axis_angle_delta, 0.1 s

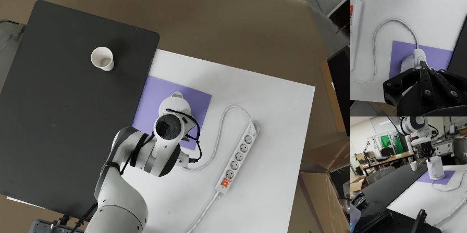R 605 -114 198, 0 0 -100, -7 100 0, 0. Camera 533 -151 1343, 13 3 -99, 24 -97 0

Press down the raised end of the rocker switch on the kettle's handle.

position: 0.3 0.0 -0.8; rotation: -0.20 -0.48 0.85 0.1; gripper: 0.0
